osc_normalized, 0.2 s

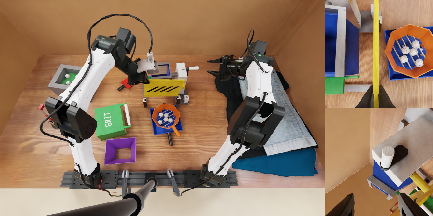R 458 -271 240, 52 70 -48, -62 -8 -78, 43. L 379 15 236, 6 -53 -85, -100 -9 -2, 5. Camera -48 -50 805, 46 0 -89, 0 -100 0

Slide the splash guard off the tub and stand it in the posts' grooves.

[0.000, 0.000, 0.000, 0.000, 0.000, 0.000, 0.07, 0.002, 0.001, 0.000, 0.000, 0.000, 0.000, 1.00]
